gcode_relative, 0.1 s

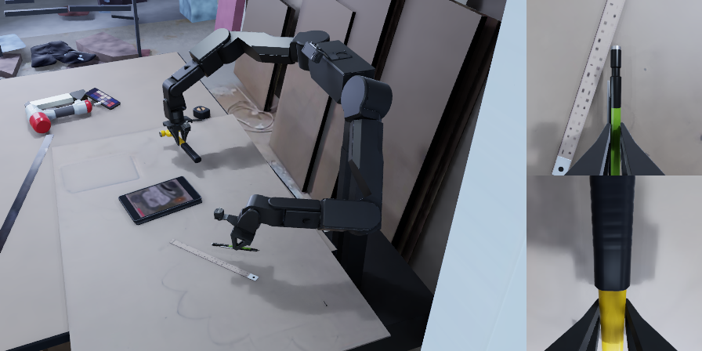R 477 -377 66, -4 16 -99, 98 19 -1, 23. L 457 278 55, 31 -19 -93, -55 -84 -1, 9. Camera 832 1541 1220, -28 -77 -56, -94 34 0

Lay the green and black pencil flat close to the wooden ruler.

T1 G91 G1 X4.0 Y-4.5 Z-6.5 A-0.3 B-0.2 C-0.1 S0.0
T2 G91 G1 X-0.1 Y-4.1 Z-4.9 A0.1 B0.0 C-0.2 S0.0
